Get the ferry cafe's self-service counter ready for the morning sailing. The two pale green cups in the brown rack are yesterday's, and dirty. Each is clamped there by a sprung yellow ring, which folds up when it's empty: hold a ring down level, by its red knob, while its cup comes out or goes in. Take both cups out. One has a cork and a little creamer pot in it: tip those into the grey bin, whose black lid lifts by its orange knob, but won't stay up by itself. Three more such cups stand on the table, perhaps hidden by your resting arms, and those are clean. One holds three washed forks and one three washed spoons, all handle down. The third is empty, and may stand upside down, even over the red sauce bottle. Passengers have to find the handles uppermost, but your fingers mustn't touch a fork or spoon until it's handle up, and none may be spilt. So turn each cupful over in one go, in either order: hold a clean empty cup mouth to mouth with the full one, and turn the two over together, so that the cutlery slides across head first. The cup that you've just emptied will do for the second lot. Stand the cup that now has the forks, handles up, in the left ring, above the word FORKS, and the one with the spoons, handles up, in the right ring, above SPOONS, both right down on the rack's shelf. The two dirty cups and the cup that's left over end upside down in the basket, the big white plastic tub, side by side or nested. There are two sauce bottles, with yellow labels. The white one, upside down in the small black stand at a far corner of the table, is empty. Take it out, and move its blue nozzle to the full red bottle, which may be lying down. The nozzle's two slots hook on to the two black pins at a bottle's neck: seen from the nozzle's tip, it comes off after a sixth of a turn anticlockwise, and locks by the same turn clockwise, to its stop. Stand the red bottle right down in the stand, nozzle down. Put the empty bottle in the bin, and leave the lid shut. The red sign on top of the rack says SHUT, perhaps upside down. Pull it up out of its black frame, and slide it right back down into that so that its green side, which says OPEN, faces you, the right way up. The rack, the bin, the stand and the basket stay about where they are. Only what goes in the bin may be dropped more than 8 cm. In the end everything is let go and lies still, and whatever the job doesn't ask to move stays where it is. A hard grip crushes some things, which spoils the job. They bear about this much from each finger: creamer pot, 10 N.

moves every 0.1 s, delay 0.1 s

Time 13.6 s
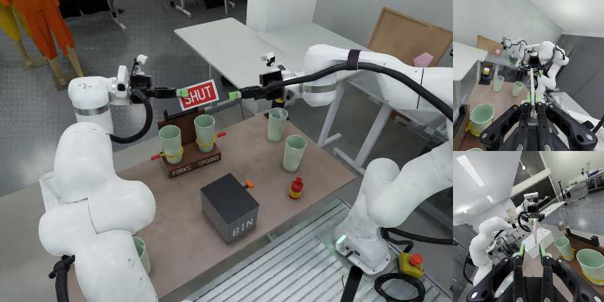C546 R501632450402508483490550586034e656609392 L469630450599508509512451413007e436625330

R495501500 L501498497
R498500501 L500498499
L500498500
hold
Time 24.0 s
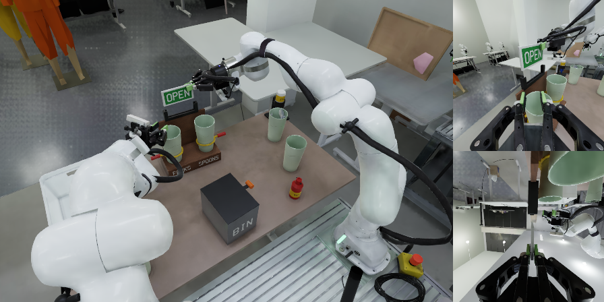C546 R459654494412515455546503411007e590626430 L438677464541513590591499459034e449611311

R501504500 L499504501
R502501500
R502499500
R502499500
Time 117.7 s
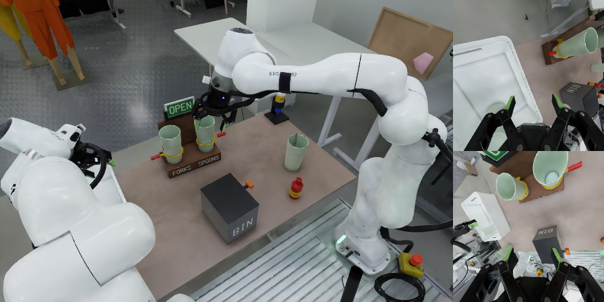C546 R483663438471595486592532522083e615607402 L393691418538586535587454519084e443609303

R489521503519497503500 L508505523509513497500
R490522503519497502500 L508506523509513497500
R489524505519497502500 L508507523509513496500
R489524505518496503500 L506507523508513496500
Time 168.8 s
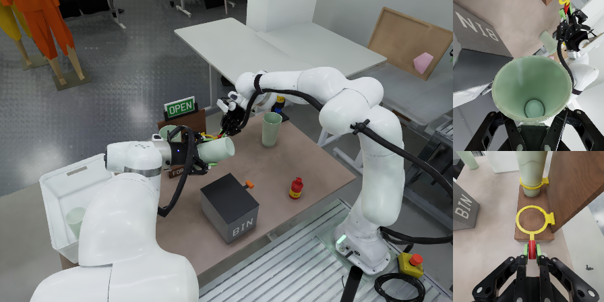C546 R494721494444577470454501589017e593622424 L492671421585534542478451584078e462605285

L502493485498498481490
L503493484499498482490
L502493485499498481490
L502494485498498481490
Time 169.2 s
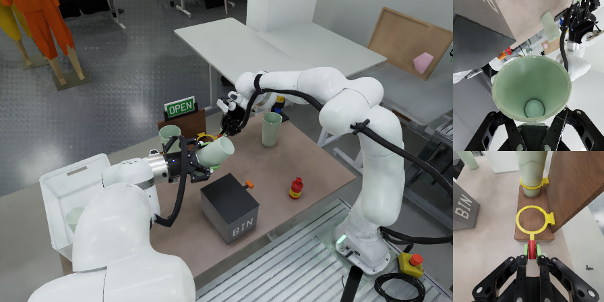C546 R494721494444577470454501589017e593622424 L494667415589510544463461585078e461605284

L502496484498499481490
L501497486499499481490
L501502487499499481490
L501505488499499481490
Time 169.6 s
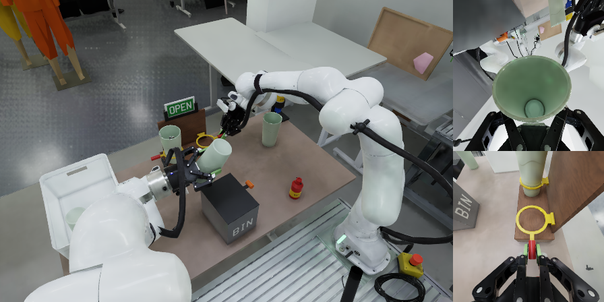C546 R494721494444577470454501589017e593622424 L494666408587483545452478585078e459605286

L501508490499499481490
L501510493499499481490
L500513497499500481490
L500512499499500480490
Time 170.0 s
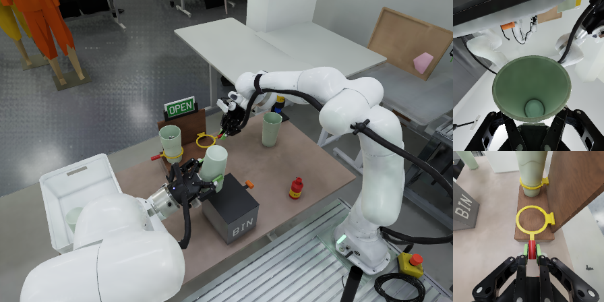C546 R494721494444577470454501589017e593622424 L495669405580463547447492584078e456606295

L499514500500500489490
L500516500
L499511500
L499509500
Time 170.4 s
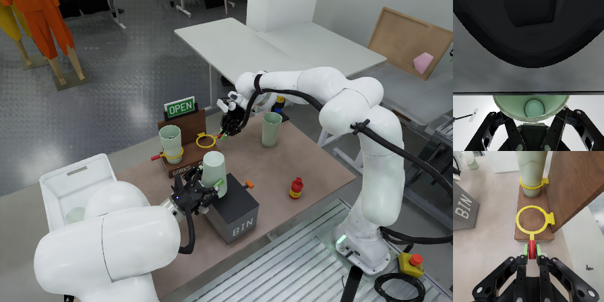C546 R494721494444577470454501589017e593622424 L495674405574452547446499584078e453609307

L501507499
L500506499
L500506499
L500509499
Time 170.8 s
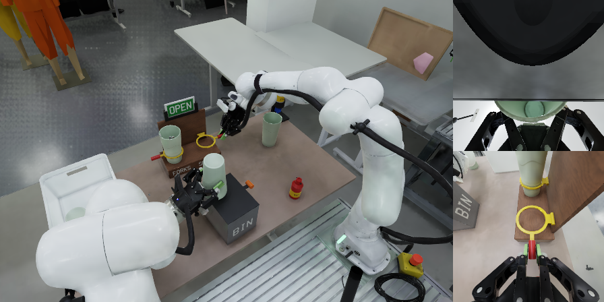C546 R494721494444577470454501589017e593622424 L495677405574453547446499584078e452610310

L500508499
L500507499
L499504499
hold
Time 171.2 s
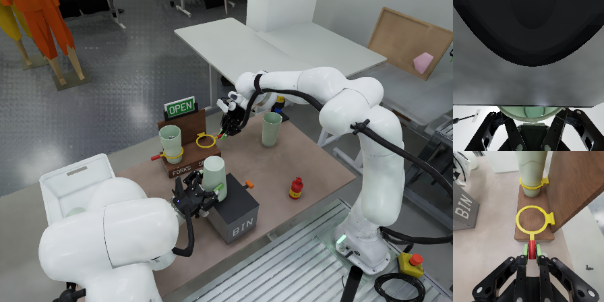C546 R494721494444577470454501589017e593622424 L495680405574452547446499584078e451611312

hold
hold
hold
hold
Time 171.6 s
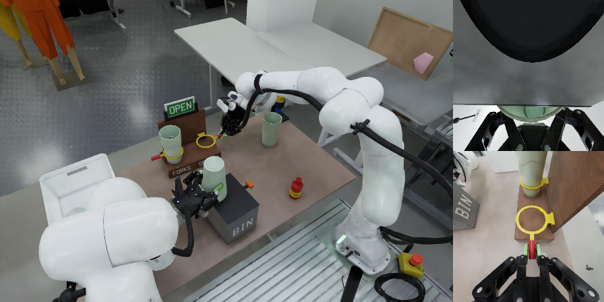C546 R494721494444577470454501589017e593622424 L495680405575453547446499584078e451611313

hold
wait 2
L500500500500500499514
L500500500500500499506
L500500501500500500506
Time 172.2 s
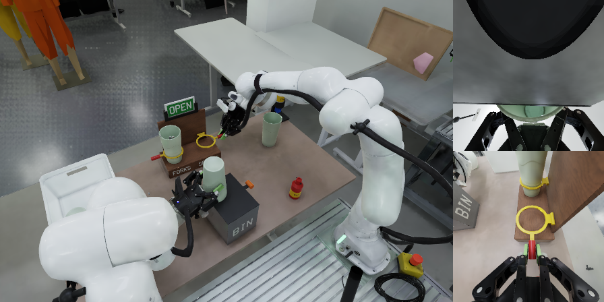C546 R494721494444577470454501589017e593622424 L494680405574452547447499585080e451611313

hold
hold
hold
hold
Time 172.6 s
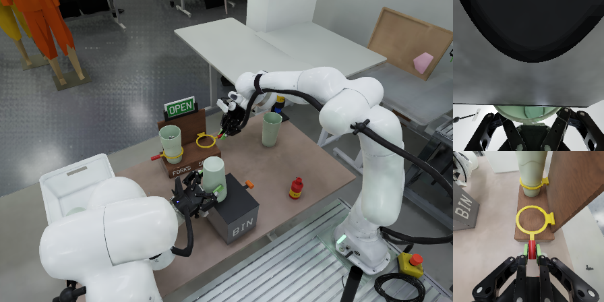C546 R494721494444577470454501589017e593622424 L494680405574452547447499585084e452610310

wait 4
L494487495
L486474491
L478461486
L476460484
L486476489498501509500
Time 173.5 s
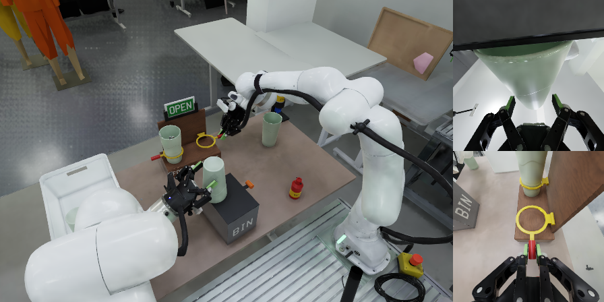C546 R494721494444577470454501589017e593622424 L487666400574452547446499584084e454607297

L495493496496503517500
L498498499495503519500
L497496499496503518500
L498498497496503518500
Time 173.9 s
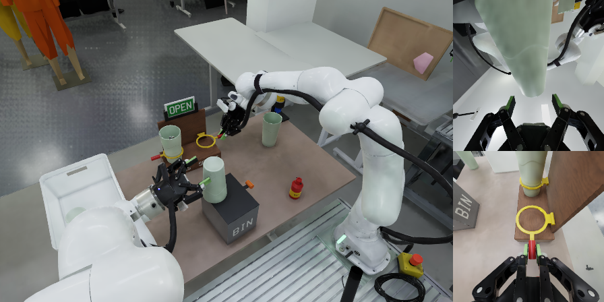C546 R494721494444577470454501589017e593622424 L485663399585475546451490586084e459605281

L498497498496503518500
L497497499496503519500
L498497498495503519500
L499496498495503518500
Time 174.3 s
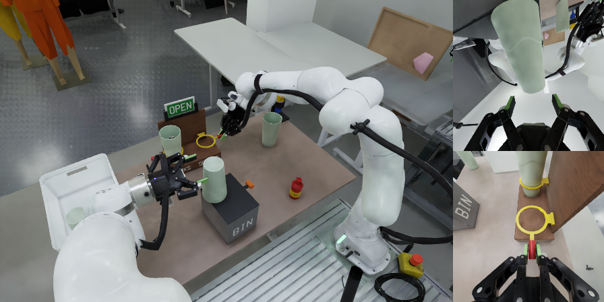C546 R494721494444577470454501589017e593622424 L485662398590499543457483589084e464606272

L500497498495503518500
L500498499495503518500
L501497500495503519500
L502498500495503518500
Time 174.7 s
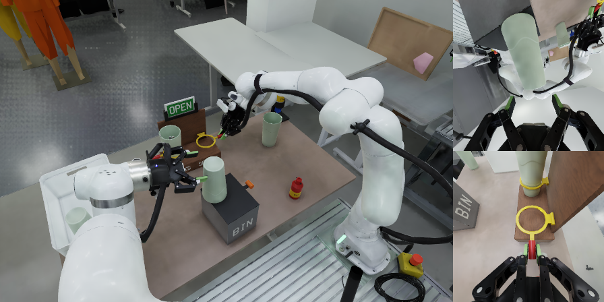C546 R494721494444577470454501589017e593622424 L485660398588526539466479592084e468608266

L502498501495503518500
L502499501495503518500
L502498502495503519500
L503498502494502519500
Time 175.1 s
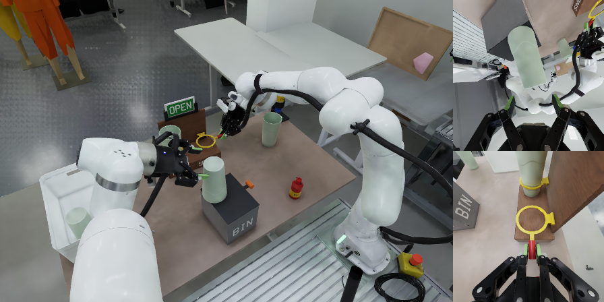C546 R494721494444577470454501589017e593622424 L487659398580551533476477594084e472608264

L502498503494502518500
L502499503495503518500
L501499504494503518500
L501499505494503518500
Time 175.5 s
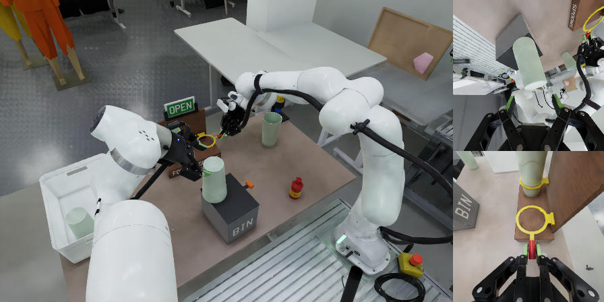C546 R494721494444577470454501589017e593622424 L488658399564573526485479597084e474608265

L501499504494503518500
L501500504493503518500
L501499504493503518500
L501499506494503518500
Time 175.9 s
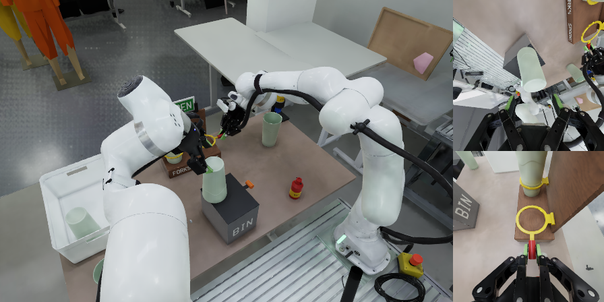C546 R494721494444577470454501589017e593622424 L490658400543589517495484599084e475608270

L500500505494503518500
L501502505493503518500
L500503506493504518500
L498504505493504518500
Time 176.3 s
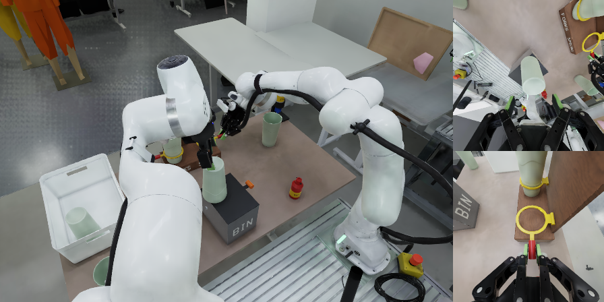C546 R494721494444577470454501589017e593622424 L491658402515599506504493600084e474607279

L498505503493503518500
L498503502496502510500
L498501502
L494500500
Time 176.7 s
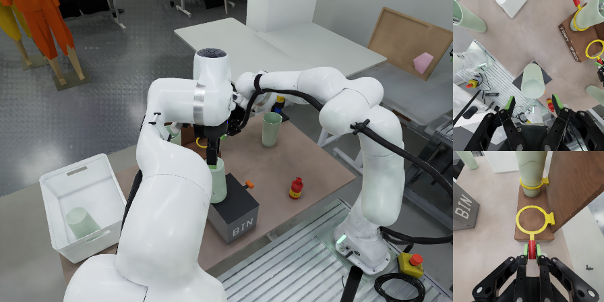C546 R494721494444577470454501589017e593622424 L491659402499600500508500600084e473606285

L498500499
hold
hold
hold
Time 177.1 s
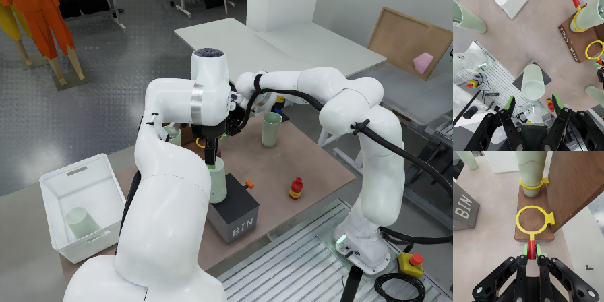C546 R494721494444577470454501589017e593622424 L490659402500600500508500600084e473606285

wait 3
L500510501
L500519501
L500517501
L500512500
L500509499
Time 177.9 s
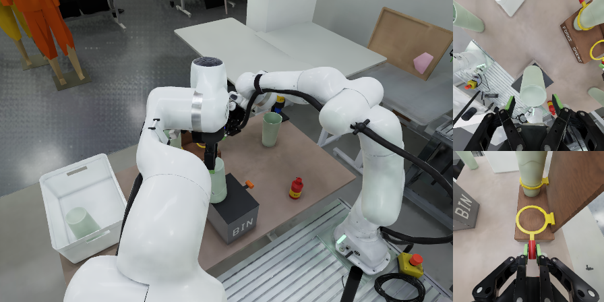C546 R494721494444577470454501589017e593622424 L490665402500600500508500600084e473606285

L501514500
L501512501
L501505501
L500504500
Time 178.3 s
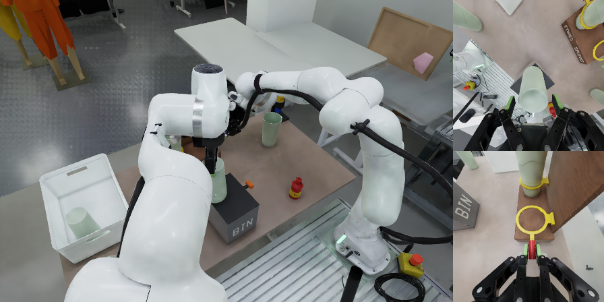C546 R494721494444577470454501589017e593622424 L490669402500600500508500600084e474606284

L500506500
L500508500
L501508500
L501506500
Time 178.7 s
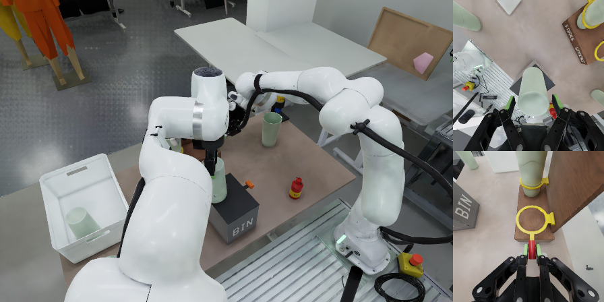C546 R494721494444577470454501589017e593622424 L490672402500600500508500600084e474606284

L501503500
hold
hold
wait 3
L500500500500499500460
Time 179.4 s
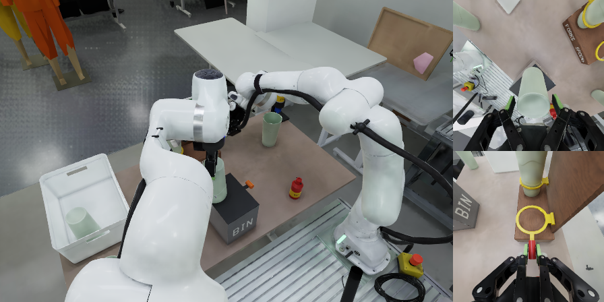C546 R494721494444577470454501589017e593622424 L490673402500600500508500600084e474606284

L500500500500499500460
L500500500500500500460
L500500500500500500460
L500500500500500500460
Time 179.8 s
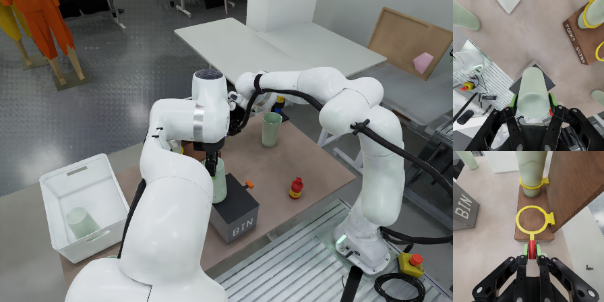C546 R494721494444577470454501589017e593622424 L490673402500600500508500600070e474606284

L500500500500500500460
L500500500500500500460
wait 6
L500493500
L500485500
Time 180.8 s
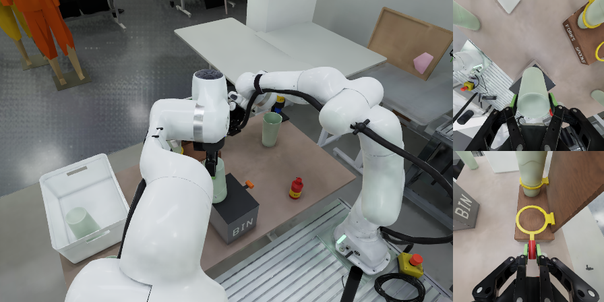C546 R494721494444577470454501589017e593622424 L490672403500600500508500600070e474606284

L500474500
L499470500
L499482500
L499496501
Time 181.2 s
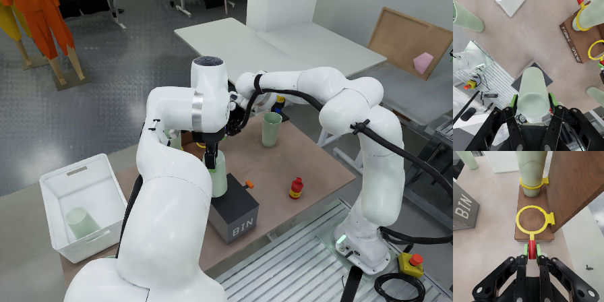C546 R494721494444577470454501589017e593622424 L490662402500600500508500600070e473606284

L499503501
hold
hold
hold
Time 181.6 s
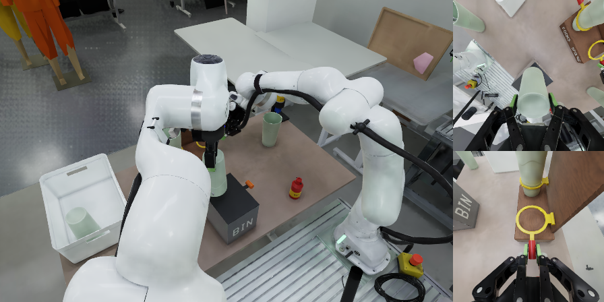C546 R494721494444577470454501589017e593622424 L490663402500600500508500600070e473606285

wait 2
L486502501500494501490
L471504502500488501490
L464506501500487501490
L467506501500487501490
L469505500501488501490
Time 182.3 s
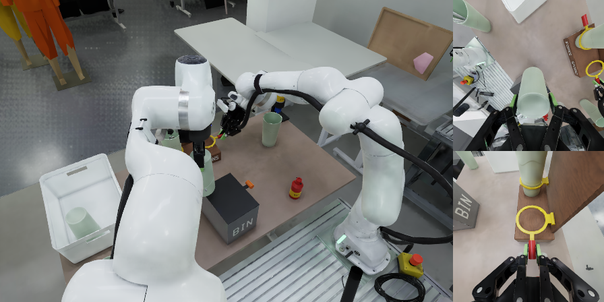C546 R494721494444577470454501589017e593622424 L479665403498600499491501600070e473606285

L467504501501488501490
L465504501501488501490
L468504502500488501490
L467504502500488500490
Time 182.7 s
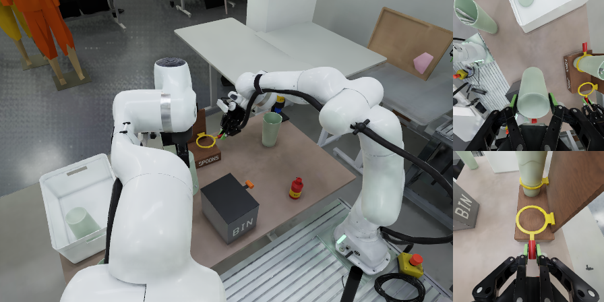C546 R494721494444577470454501589017e593622424 L464666403497600499472500596070e472606285

L467504503500489500490
L467503503501489500490
L468502503501489501490
L467501503500490501490
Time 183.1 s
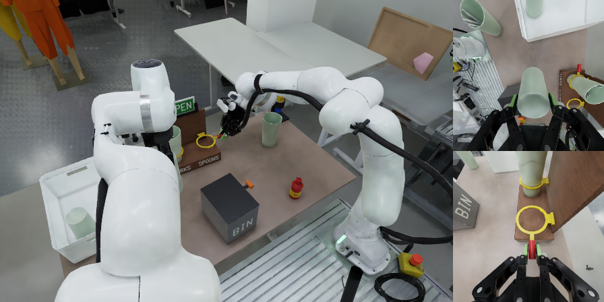C546 R494721494444577470454501589017e593622424 L448667404497600499453499589070e470606287

L467501504500490500490
L467501505500490500490
L466500504501490500490
L467500504501490500490
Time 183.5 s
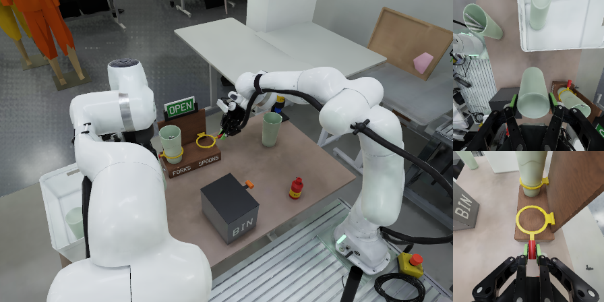C546 R494721494444577470454501589017e593622424 L436668406496600499442499581070e467606290

L467500504500490500490
L467500505500491500490
L468499505500491500490
L467499504500491500490
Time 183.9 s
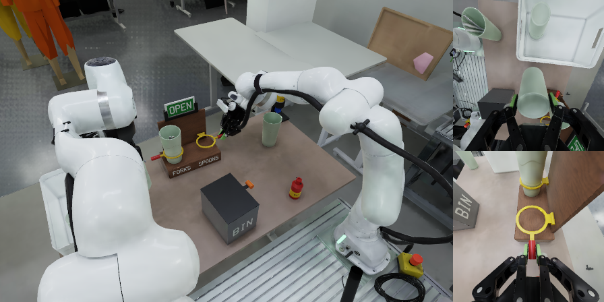C546 R494721494444577470454501589017e593622424 L421668407497600499430498572070e462606295

L467500504500491500490
L467500505500491500490
L467500505500491500490
L468500505500492500490
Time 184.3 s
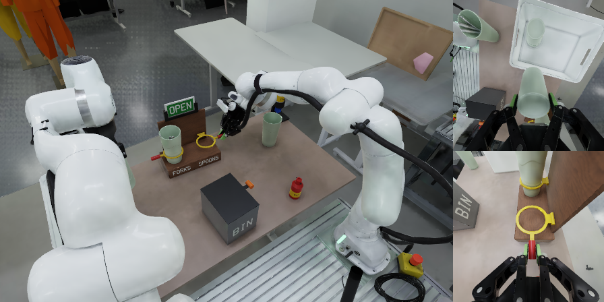C546 R494721494444577470454501589017e593622424 L407668409497600499421498561070e455607299

L468502505501492500490
L467503505501492500490
L467503506500492500490
L467504506500492499490
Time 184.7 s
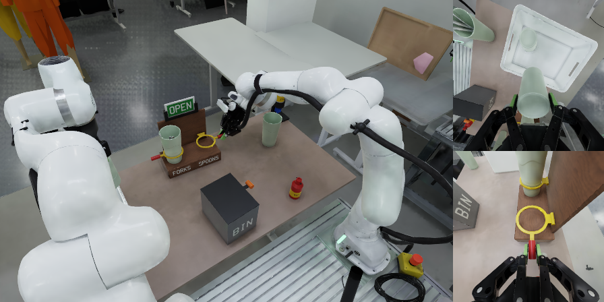C546 R494721494444577470454501589017e593622424 L393669411497600499414498550070e448609304

L467504506500492499490
L467506505500493500490
L469507505500493500490
L470509506500493499490
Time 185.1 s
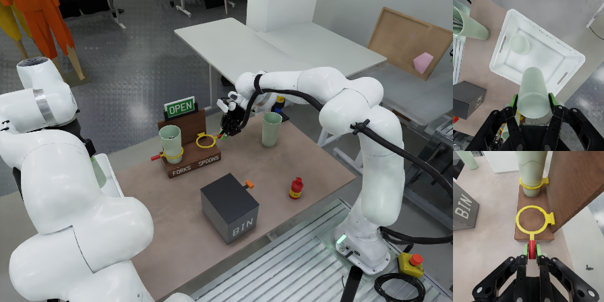C546 R494721494444577470454501589017e593622424 L378672413498600499408498540070e440612310

L468509505500493499490
L469512505500493499490
L471513505500493500490
L472516505500494500490
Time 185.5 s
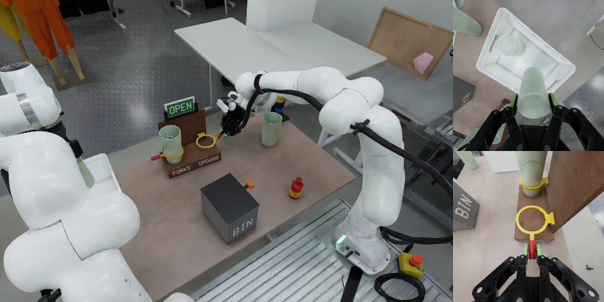C546 R494721494444577470454501589017e593622424 L364677414499600499404500528070e431618316

L473518506501494500490
L476523505501494499490
L479525504500494499490
L487529504500494499490
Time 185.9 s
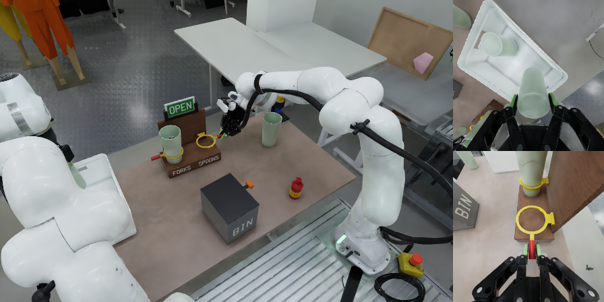C546 R494721494444577470454501589017e593622424 L354685416500600499402500520070e426622319

L492531504501495500490
L498532502
L501528501
L502519500
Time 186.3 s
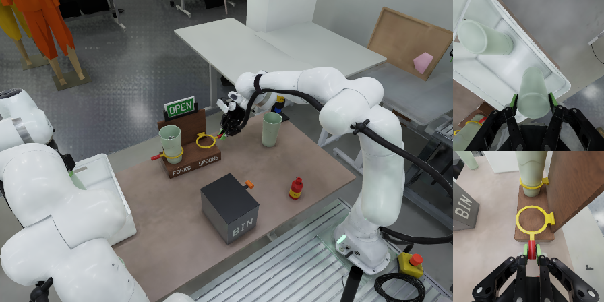C546 R494721494444577470454501589017e593622424 L351700417500600499401500514070e423625321

L501515501
L501513500
L501514501
L501511501
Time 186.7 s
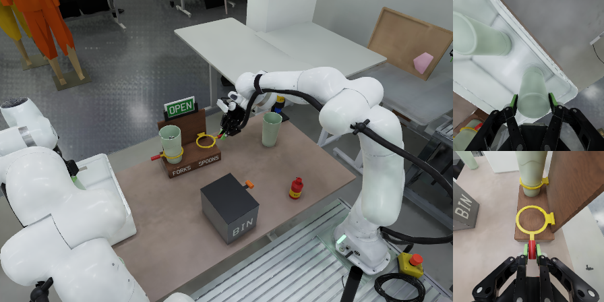C546 R494721494444577470454501589017e593622424 L351706416500600499401500514070e423625321

L500506501
L501505501
L501506501
L501508501
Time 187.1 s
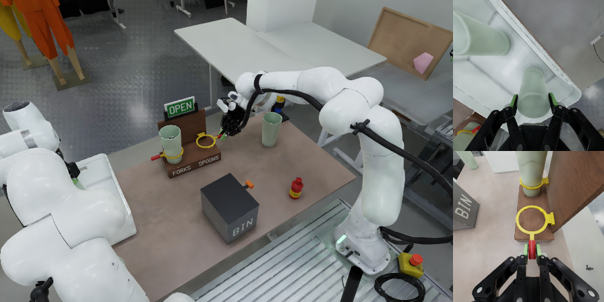C546 R494721494444577470454501589017e593622424 L351708416500600499401500514070e423625321

L500508501
L501507501
L501504501
L501502501
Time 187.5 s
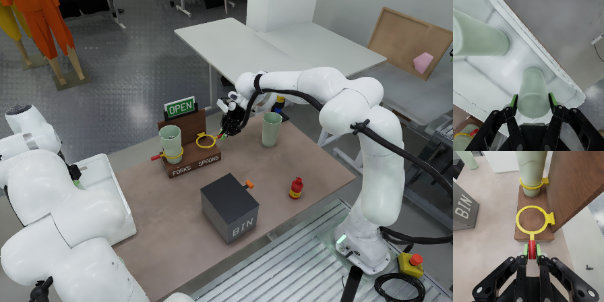C546 R494721494444577470454501589017e593622424 L351710417500600500401500514070e422625322

hold
hold
hold
hold
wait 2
